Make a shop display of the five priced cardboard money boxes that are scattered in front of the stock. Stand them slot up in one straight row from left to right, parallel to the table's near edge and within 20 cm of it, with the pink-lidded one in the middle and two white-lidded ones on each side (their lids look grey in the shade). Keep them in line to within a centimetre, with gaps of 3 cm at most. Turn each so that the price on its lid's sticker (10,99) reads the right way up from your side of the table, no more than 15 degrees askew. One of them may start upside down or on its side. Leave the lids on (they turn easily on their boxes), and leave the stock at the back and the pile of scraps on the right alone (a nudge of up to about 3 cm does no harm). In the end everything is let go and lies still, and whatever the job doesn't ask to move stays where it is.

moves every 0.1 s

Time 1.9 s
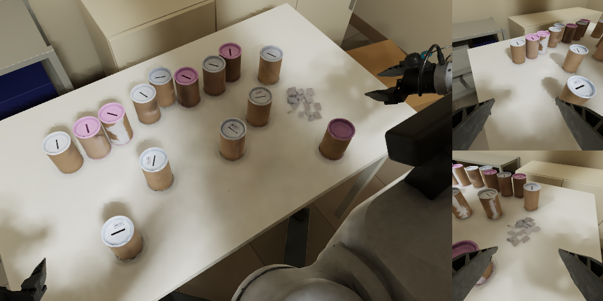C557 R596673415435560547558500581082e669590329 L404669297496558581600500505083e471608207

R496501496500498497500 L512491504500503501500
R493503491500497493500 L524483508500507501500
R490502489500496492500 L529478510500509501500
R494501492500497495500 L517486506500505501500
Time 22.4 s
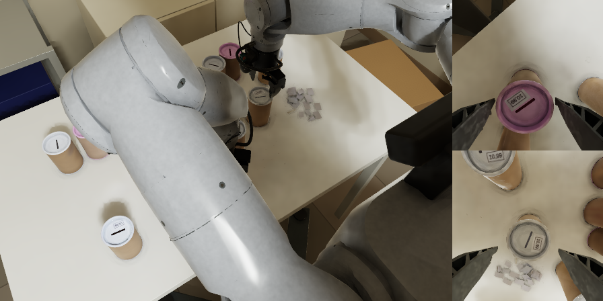C557 R524681418500600500446500584081e590595384 L495688357500600500400500508082e477564311

L500473502
L488485503500499500500
L476490503499497499500
L467492507500495500500
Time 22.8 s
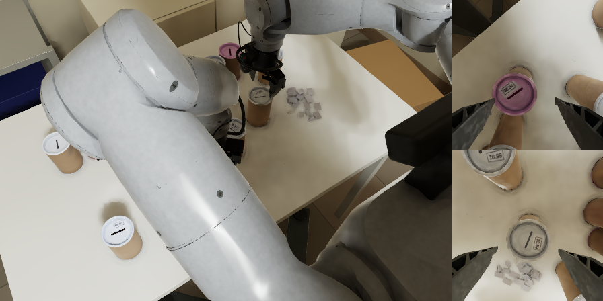C557 R524681418500600500446500584081e590595384 L489682359500600500400500506082e475560307

L466495507501495500500
L467498506500495500500
L467500504500495500500
L467500505500495500500
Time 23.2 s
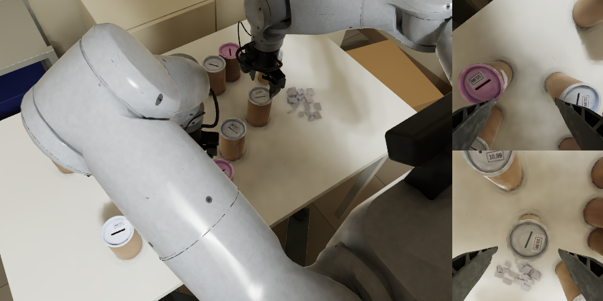C557 R524681418500600500446500584081e590595384 L476681362500600500400500500082e471562304

Re498494500 L468500504499495499500
Re498494500 L472500504500497500500
L475501503e501502503
L486501501e506498505
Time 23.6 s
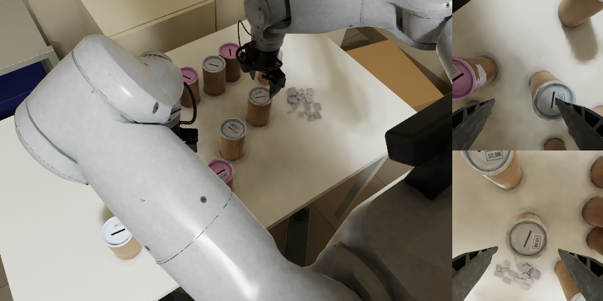C557 R524681419500600501446499584081e589594384 L465681363500600500400500496082e469564304

L486500502
L487499503
L490500501
L492500500e506499505
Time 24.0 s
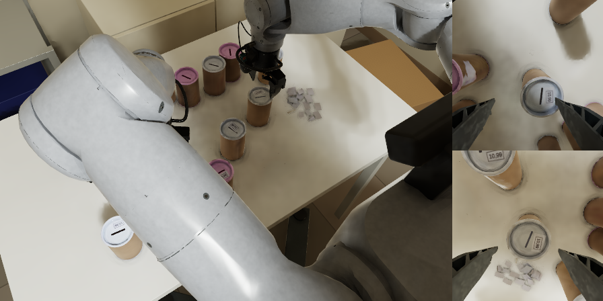C557 R524681418500600500446500584081e589594384 L461681364500600500400500496082e470564305

L491500500e508498506
L491499501
L493499501
L494500501
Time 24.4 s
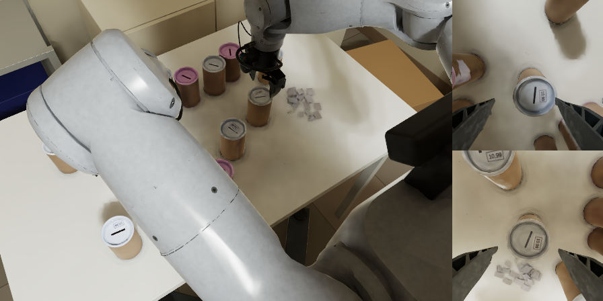C557 R524681418500600500446500584081e589593384 L458681365499600501400499496082e472564306

L494500500e506499505
L496500499e509497507
L495499500
L495499501
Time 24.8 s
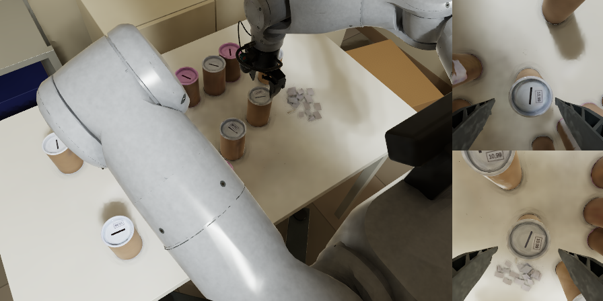C557 R524681418500600500446500584081e589593384 L456681365500600500400500496082e473564308

L494499501
L496500500
L498501499e506499505
Re498495500 Le506499504
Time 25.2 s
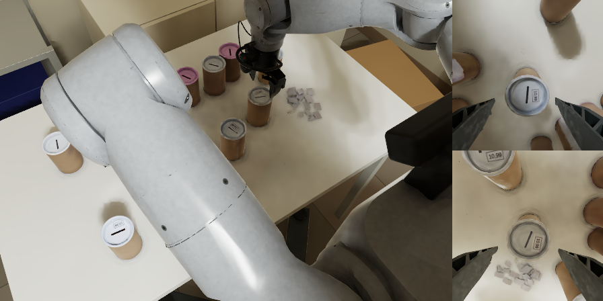C557 R524681418500600500446500584081e589593384 L455681365500600500400500496082e474564308

Re498495500
R501499502
hold
hold
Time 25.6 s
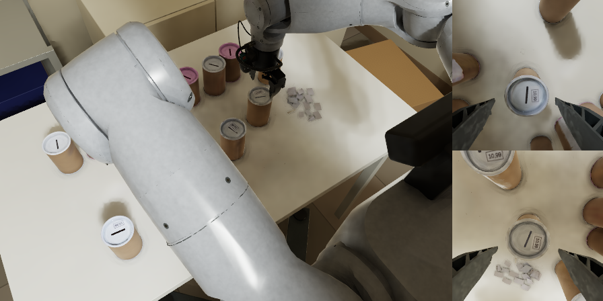C557 R524681418500600500446500584081e589592383 L455681365500600500400500496082e475564309

hold
hold
hold
hold
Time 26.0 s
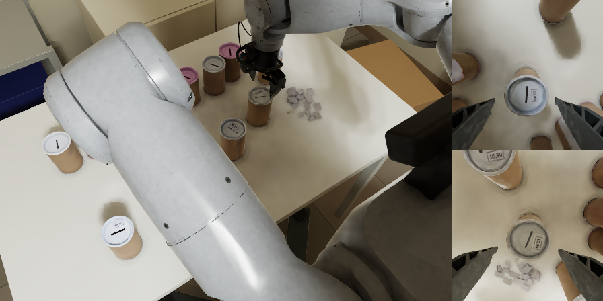C557 R524681418500600500446500584081e588592383 L455681365500600500400500496082e475564309

R498507500 L499506501
R497514500 L498512502
R499519498 L499517501
R500519498 L500518500
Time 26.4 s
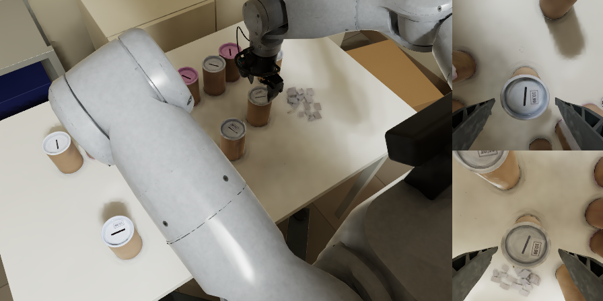C557 R523686419500600501446499584081e587595383 L454685366500600501400500496082e474567310

R501512498 L501512499
R501511498 L501510499e505505507
R500512499 L500511500e506506508
R500512499 L500512498
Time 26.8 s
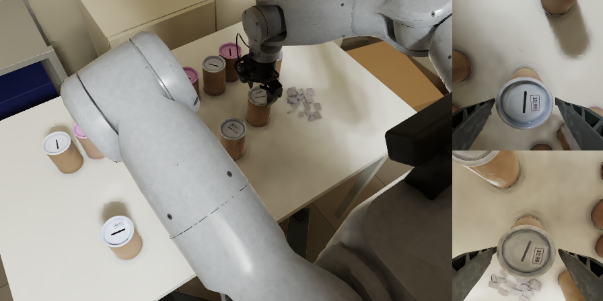C557 R523690418500600501446500584081e586597383 L454689366500600500400500496082e475569312

R500508499 L501507498
R501507499 L501506499
R501507499 L500506500
R501507499 L500507500
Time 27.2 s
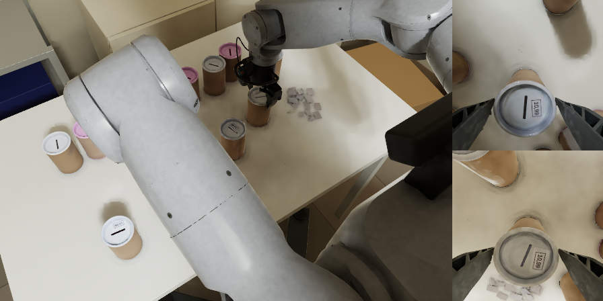C557 R523693418500600500446500584081e585599383 L454691366500600500400500496082e475571313

R500507499 L500507500
R501507499 L501507499
R501507499 L501506499e505504505
R501505500 L500504500e506502505
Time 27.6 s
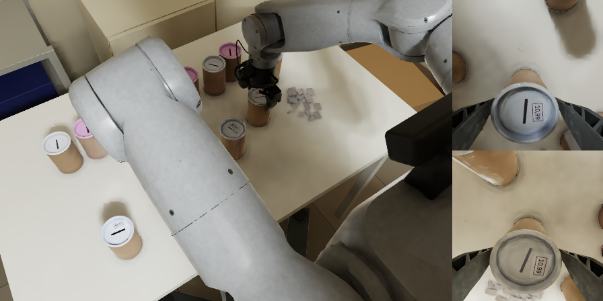C557 R523695418500600500446500584081e585600383 L454693366500600500400500496082e476572314

R500502500 L500502499
R500501499 L500502500
hold
hold
